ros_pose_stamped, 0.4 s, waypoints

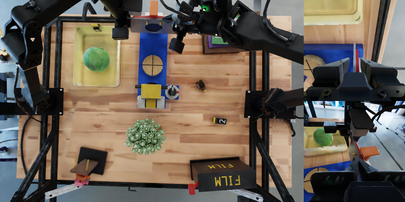R 264 -36 216, 36 77 -53, 93 -30 19, 0. L 298 98 125, -1 -21 -98, 100 -2 -1, 19. Camera -14 -5 737, 3 2 -100, 2 -100 -2
right_pose: {position: {x: 0.2637, y: -0.0360, z: 0.2162}, orientation: {x: -0.680, y: -0.552, z: -0.434, w: 0.211}}
right_gripper: {position: 0.0000}
left_pose: {position: {x: 0.2984, y: 0.0980, z: 0.1254}, orientation: {x: 0.710, y: 0.696, z: -0.079, w: 0.073}}
left_gripper: {position: 0.0189}

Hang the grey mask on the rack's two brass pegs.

right_pose: {position: {x: 0.2635, y: -0.0358, z: 0.2162}, orientation: {x: -0.680, y: -0.552, z: -0.434, w: 0.211}}
left_pose: {position: {x: 0.2985, y: 0.0943, z: 0.1100}, orientation: {x: 0.707, y: 0.699, z: -0.078, w: 0.072}}
left_gripper: {position: 0.0176}
